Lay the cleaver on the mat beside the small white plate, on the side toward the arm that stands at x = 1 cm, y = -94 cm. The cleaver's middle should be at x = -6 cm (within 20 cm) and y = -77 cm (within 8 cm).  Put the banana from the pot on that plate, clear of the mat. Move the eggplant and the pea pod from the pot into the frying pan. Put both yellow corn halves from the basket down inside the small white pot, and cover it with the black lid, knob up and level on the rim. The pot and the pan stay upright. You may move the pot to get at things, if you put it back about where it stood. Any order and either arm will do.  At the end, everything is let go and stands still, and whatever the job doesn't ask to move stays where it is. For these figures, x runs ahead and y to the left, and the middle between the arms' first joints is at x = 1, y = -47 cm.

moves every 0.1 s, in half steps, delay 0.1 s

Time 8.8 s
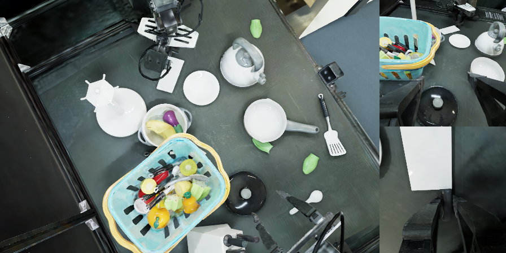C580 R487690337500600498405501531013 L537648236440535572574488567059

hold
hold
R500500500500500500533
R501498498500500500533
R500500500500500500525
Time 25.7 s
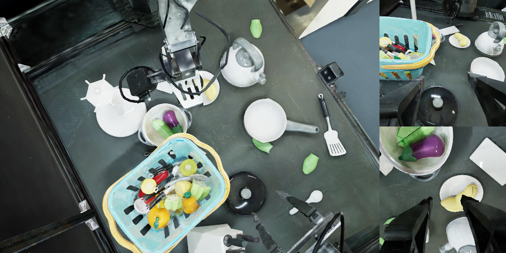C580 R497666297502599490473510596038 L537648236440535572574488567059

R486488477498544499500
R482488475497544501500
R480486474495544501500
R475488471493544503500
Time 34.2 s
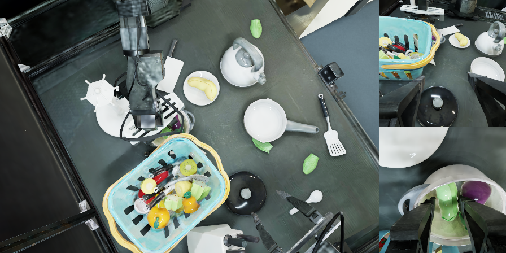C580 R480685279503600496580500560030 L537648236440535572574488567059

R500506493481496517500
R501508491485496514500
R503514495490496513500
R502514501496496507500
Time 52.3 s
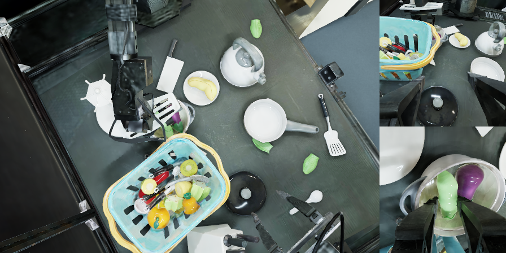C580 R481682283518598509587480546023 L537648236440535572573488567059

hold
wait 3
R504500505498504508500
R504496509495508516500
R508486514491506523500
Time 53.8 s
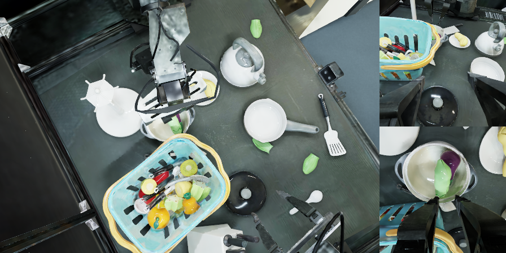C580 R491665286497600493583506556020 L537648236440535572573488567059

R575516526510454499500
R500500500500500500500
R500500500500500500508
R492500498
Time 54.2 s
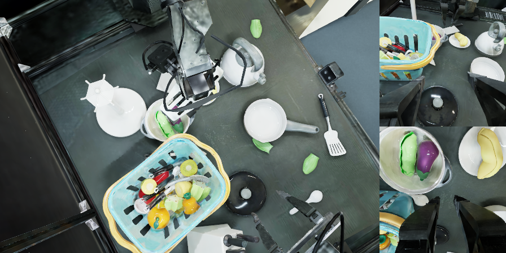C580 R500665289498600495572505569017 L537648236440535572573488567059

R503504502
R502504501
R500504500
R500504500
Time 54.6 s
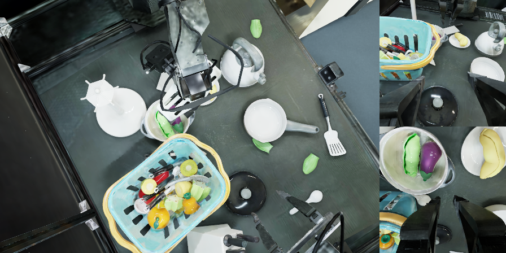C580 R499664288498600494572505569016 L537648236440535572573488567059

R500504500
R490502494496504500516
R481502489490512501517
R462510482486522501510
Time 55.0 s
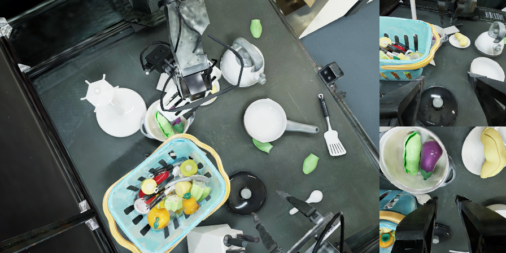C580 R499664288499600492572506569027 L537648236440535572573488567059

R445518479483530501500
R434526477480534502500
R434530477480534502500
R446540482485528502500
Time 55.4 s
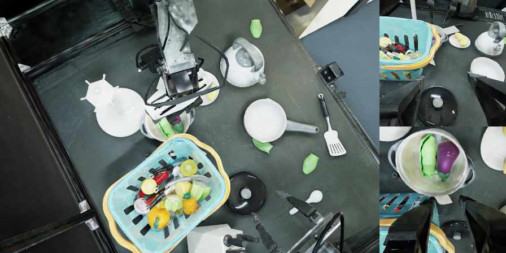C580 R492667283496598481583514554032 L537648236440535572573488567059

R455544489491522504500
R472536497496512502500
R477540500502508501500
R481542500502506501500
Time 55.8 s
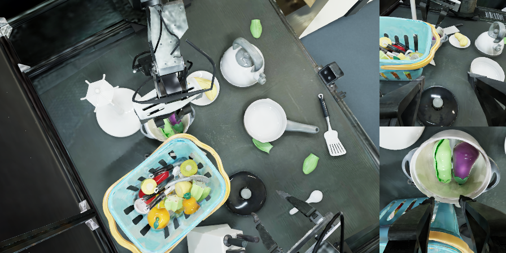C580 R486671280494596474588518544032 L537648236440535572573488567059

R481542500502506501500
R484532504
R485530505503506499500
R486530508503506499500
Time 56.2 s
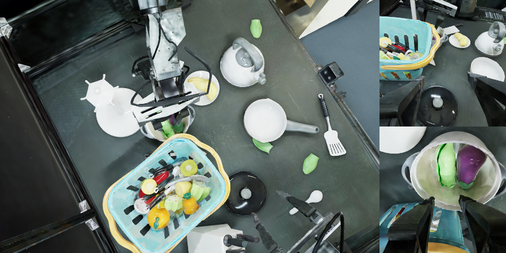C580 R484675279493596473589518542032 L537648236440535572573488567059

R487532506
R485532505
R484534507
R486528508
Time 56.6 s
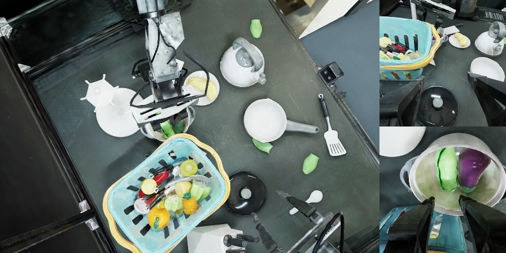C580 R484677279494596472590518541032 L537648236440535572573488567059

R489522507
R490518508
R490516508
R490516508
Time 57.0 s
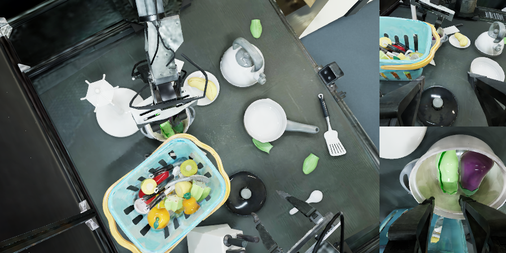C580 R483679279494596472590518541032 L537648236440535572573488567059

R490516508
R492512509
R495506504
R499504502
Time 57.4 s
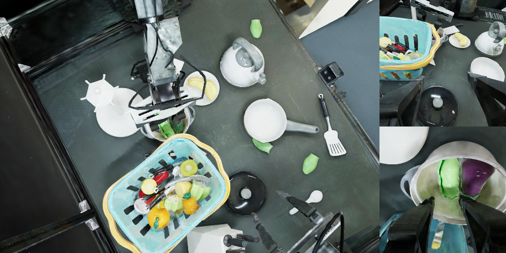C580 R482680279493596474590517540032 L537648236440535572573488567059

hold
hold
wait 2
R497504498497502498500
R496510495
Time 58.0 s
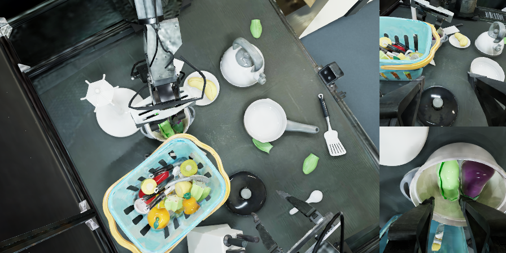C580 R482681280493596474590517540032 L537648236440535572573488567059

R496508495
R499512497
R501514498
R501512498
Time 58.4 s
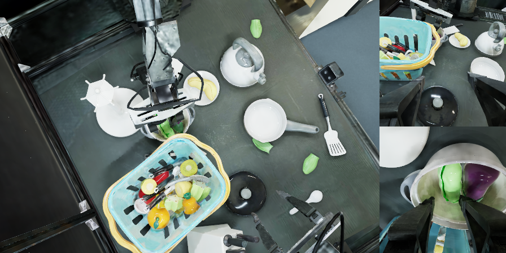C580 R482682279493596473590517539032 L537648236440535572573488567059

R501510498
R502510501
R498510499
R496510500
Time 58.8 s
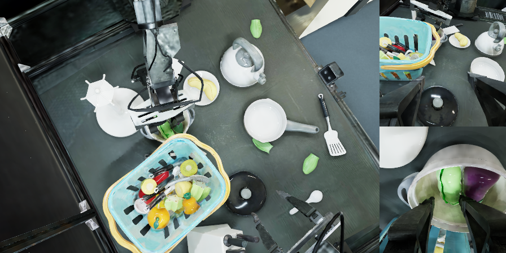C580 R482683278494596472591517539032 L537648236440535572573488567059

R493508500
R491506499
R493508500
R493510500
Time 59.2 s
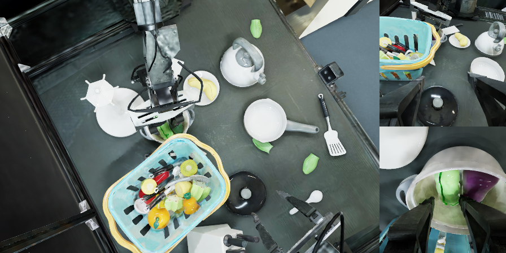C580 R482684278494596472591517539032 L537648236440535572573488567059

R493514503
R495516504
R496518507
R500500500500500500500
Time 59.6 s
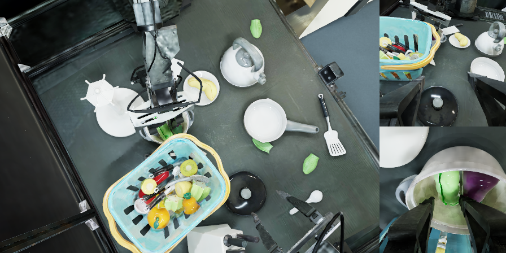C580 R481684277494596471591517539032 L537648236440535572573488567059

R500500500
R501504503
hold
R502480501498500499495
R503458499496500500495
R510456506496498495500
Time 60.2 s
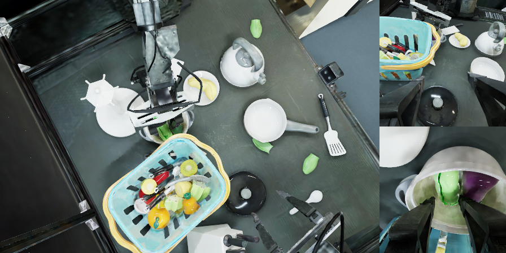C580 R481683277494596471591517538030 L537648236440535572573488567059

R519460511498496492500
R529476515499494486500
R531486514499494486500
R528492512499496486500
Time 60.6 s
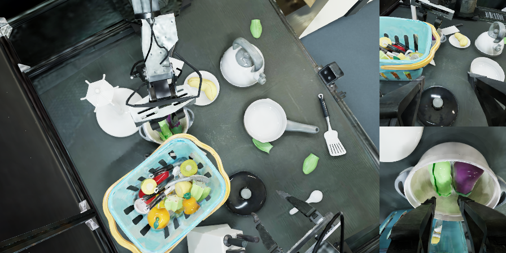C580 R484679280499596471591513540028 L537648236440535572573488567059

R524492510500496488500
R519498507501498491500
R514500504500498493500
R511506504
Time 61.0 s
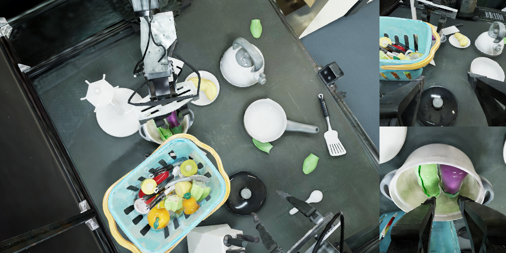C580 R488679282506596473591507542028 L537648236440535572573488567059

R511508504500498496500
R510508503
R508506502
R505504503
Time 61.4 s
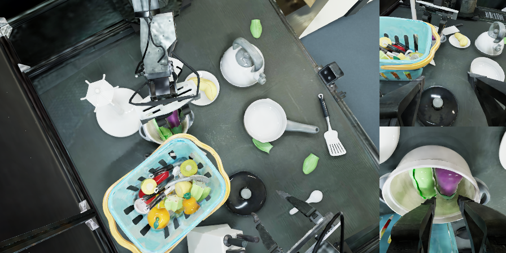C580 R489680282508596473591505542028 L537648236440535572573488567059

R505502503
hold
hold
hold
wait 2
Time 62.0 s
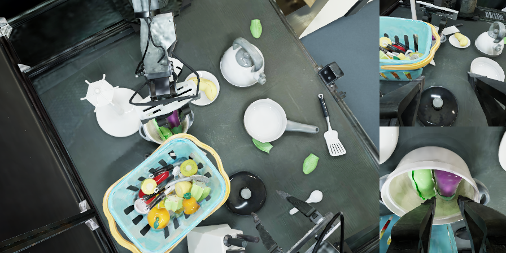C580 R489681282508596473591504542028 L537648236440535572573488567059

R504506498508492498500
R505512496518488497500
R501506494515492498500
R499504490505498499500
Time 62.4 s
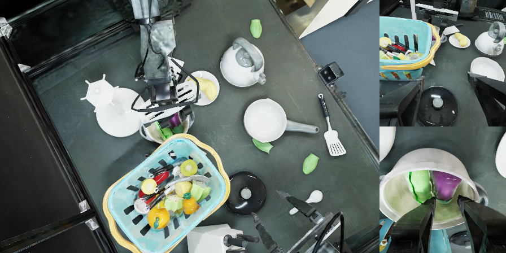C580 R490683283510597480588501547028 L537648236440535572573488567059

R499506490
R501504491
R501506491
R500508493
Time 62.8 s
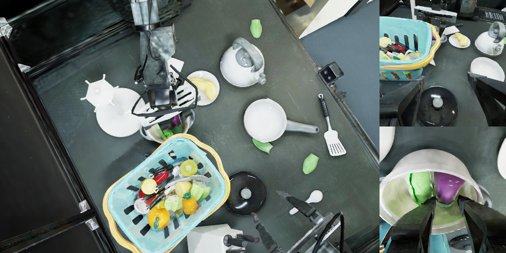C580 R490684282510598482588500548028 L537648236440535572573488567059

R499510495
R498512499
R497514501
R495516504
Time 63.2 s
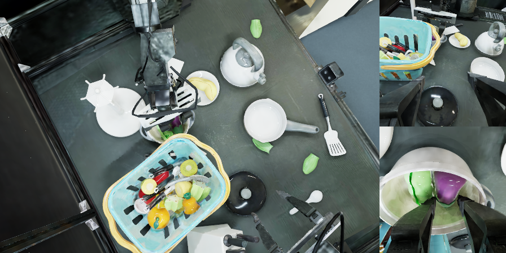C580 R490685281511597480588500548028 L537648236440535572573488567059

R500500500500500500500
hold
hold
hold
R499502502500500500472
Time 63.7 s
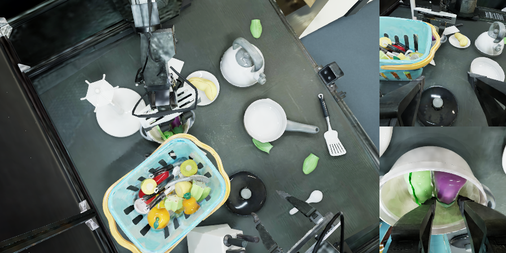C580 R490685281511597479588500548028 L537648236440535572573488567059

R498502499500500500472
R499502502500500500476
R499502502502500501477
R499502502502500501477
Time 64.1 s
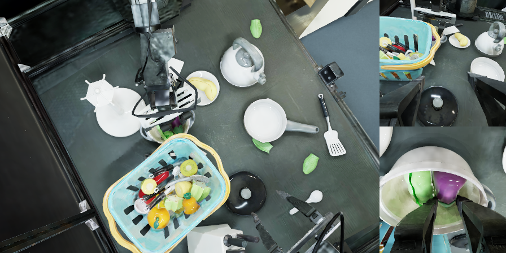C580 R490685281511597479588500548024 L537648236440535572573488567059

R499502502500500500478
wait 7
R499484495498500499490
R499466490496500500490
R498468496497500501490
R496472500500500500479
R497484501500502500491
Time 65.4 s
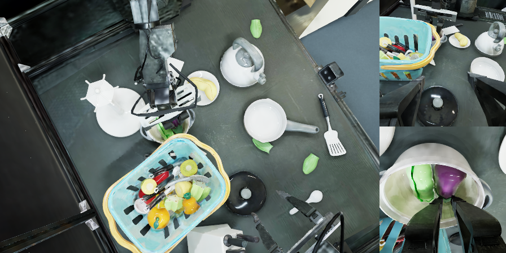C580 R490683282511597480587500549005 L537648236440535572573488567059

R498488496
R497488493
R497486493
R498486492
R498486492
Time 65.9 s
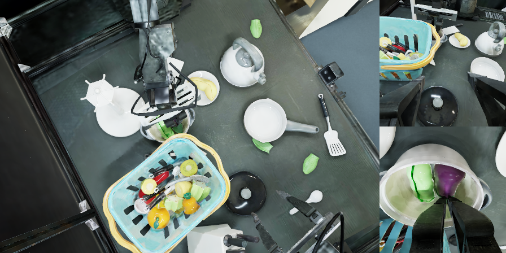C580 R490682282511598481587500549000 L537648236440535572573488567059

R499490495
R499492495
R499494495
R499498497
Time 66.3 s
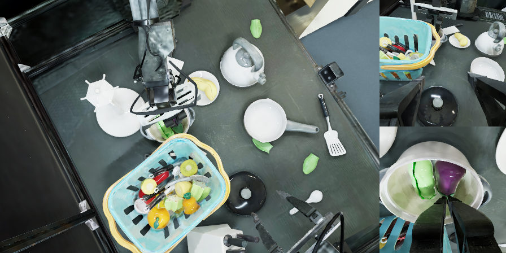C580 R490681282511597480588500548000 L537648236440535572573488567059

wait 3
R495500497502500497528
R490502497507500492528
R485506498508500491519
R483512497510500492500
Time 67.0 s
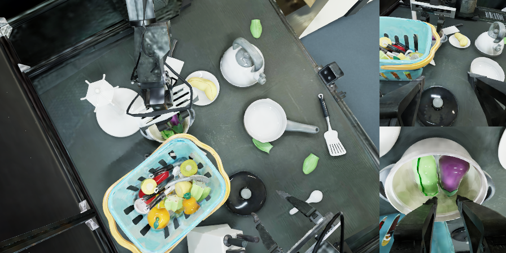C580 R488680281513597480588498548026 L537648236440535572573488567059

R487514499511500490500
R491514499510500492500
R491514499506500494500
R489514498
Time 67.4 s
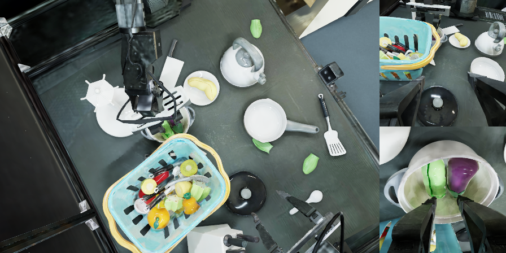C580 R486680280517597484588492547027 L537648236440535572573488567059

R489512498
R490516501
R495522504
R498520503
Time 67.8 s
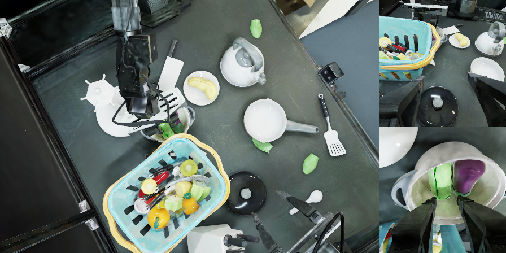C580 R484681279518597484588491547027 L537648236440535572573488567059

R501524510507500500500
R502526513507498500500
R502524513
R500524512
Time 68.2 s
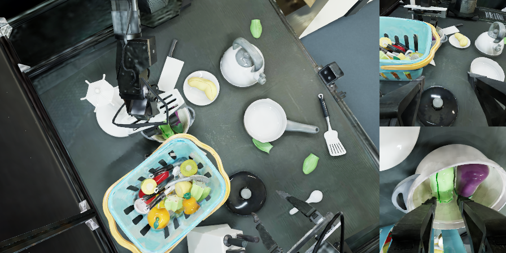C580 R483683279519597485588491547027 L537648236440535572573488567059

R498526511
R496526511
R495528513
R495528513
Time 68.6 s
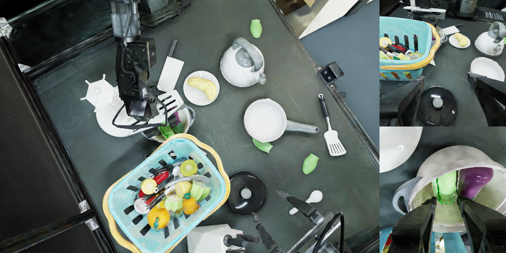C580 R483684279519597484587491548027 L537648236440535572573488567059

R496528514506500501500
R495522509504500500500
R494518506503500499500
R493514503
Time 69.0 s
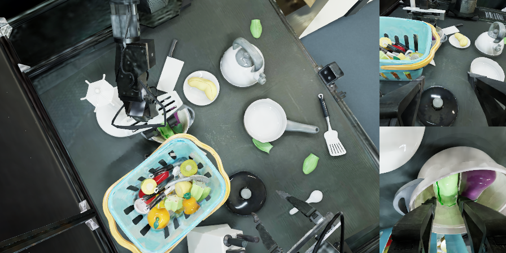C580 R483685278519597484587491548027 L537648236440535572573488567059

R493512503502500501500
R494514506
R497514505
R498514508
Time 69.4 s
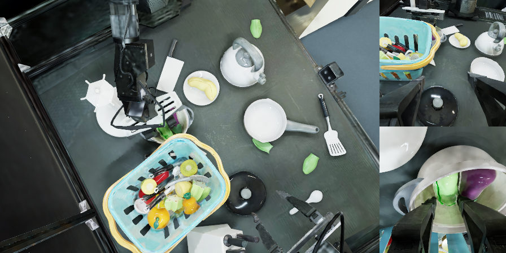C580 R482685277519597483588492548027 L537648236440535572573488567059

R498514508
R499514509
R498512508
R498512508
R498512508
R498512508
R498492503500500500500
R500474500497500501500
R500478504496500507500
R500484507495500513500
R504492509491498523500
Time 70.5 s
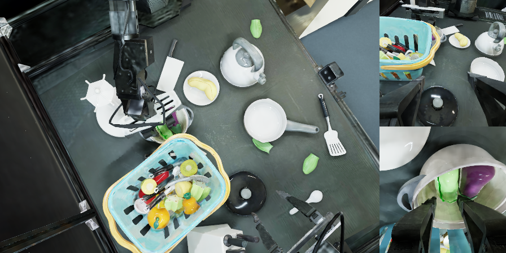C580 R481683278516597482588494547027 L537648236440535572573488567059

R508496507487496530500
R511496502488494528500
R510502499490494524500
R504500500494494515500
